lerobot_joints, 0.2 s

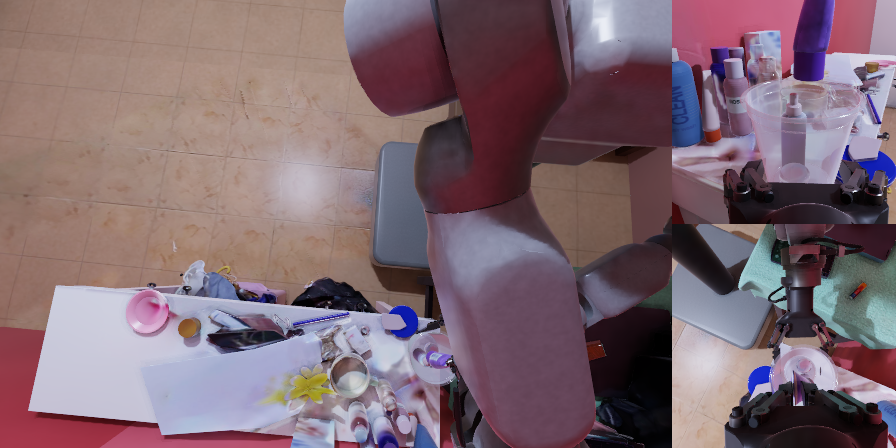R joints 79 59 -124 87 54 5 -70, 490 -214 264, -7 12 -99, 89 45 0, 12. L joints 24 -71 35 -85 -35 18 8, 508 -213 74, 41 -84 -34, -90 -44 0, 81. Camera 359 -438 879, -16 -1 -99, -9 100 0
{"right_j1.pos": 79.0, "right_j2.pos": 59.4, "right_j3.pos": -124.4, "right_j4.pos": 86.7, "right_j5.pos": 53.6, "right_j6.pos": 5.0, "right_j7.pos": -70.2, "right_grip.pos": 13, "left_j1.pos": 23.9, "left_j2.pos": -70.7, "left_j3.pos": 35.1, "left_j4.pos": -84.6, "left_j5.pos": -34.7, "left_j6.pos": 18.3, "left_j7.pos": 8.5, "left_grip.pos": 91}

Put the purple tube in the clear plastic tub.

{"right_j1.pos": 78.2, "right_j2.pos": 58.1, "right_j3.pos": -125.8, "right_j4.pos": 90.1, "right_j5.pos": 52.0, "right_j6.pos": 4.0, "right_j7.pos": -66.1, "right_grip.pos": 0, "left_j1.pos": 23.9, "left_j2.pos": -70.7, "left_j3.pos": 35.1, "left_j4.pos": -84.6, "left_j5.pos": -34.7, "left_j6.pos": 18.3, "left_j7.pos": 8.5, "left_grip.pos": 77}
